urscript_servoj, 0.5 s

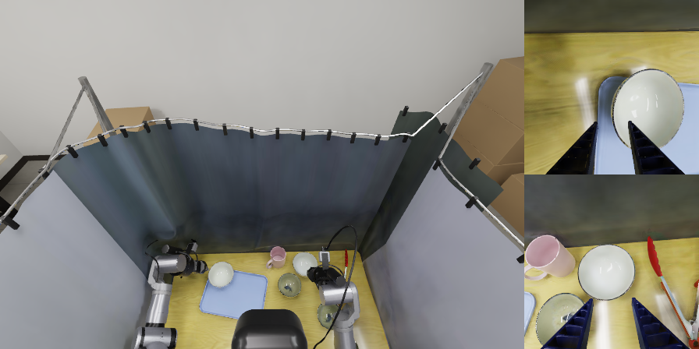R joints -19 -13 -9 -124 -17 90 -82, 463 -247 188, 70 9 -70, 1 -99 -12, 44. L joints -39 38 0 -72 52 83 89, 504 284 114, 35 -30 -89, -9 -95 29, 35. Camera -41 -26 1333, 70 1 -72, -1 -100 -3
servoj([-0.3247, -0.2266, -0.1553, -2.1636, -0.3015, 1.5674, -1.4239]) # right
rq_move(147) # right
servoj([-0.6771, 0.6624, 0.0022, -1.2594, 0.9092, 1.4461, 1.5555]) # left
rq_move(168) # left

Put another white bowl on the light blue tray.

servoj([-0.6702, -0.3496, -0.2469, -1.4377, -0.4254, 1.5478, -1.2642]) # right
rq_move(166) # right
servoj([-0.7007, 0.6792, 0.0055, -1.3760, 0.9143, 1.5354, 1.4604]) # left
rq_move(165) # left
